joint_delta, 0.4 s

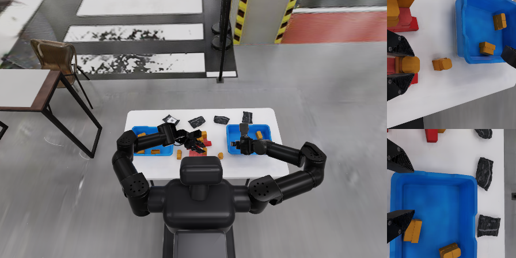R joints -84 -71 111 -121 -117 15 -50, 446 -266 181, 50 0 -86, 0 -100 0, 59. L joints -73 34 -100 -89 45 20 -32, 432 -38 131, -4 -65 -76, -100 7 -1, 25. Camera -197 2 1437, 52 2 -86, 0 -100 -2

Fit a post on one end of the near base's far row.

R500500500500500500500501 L510491496520493488499476
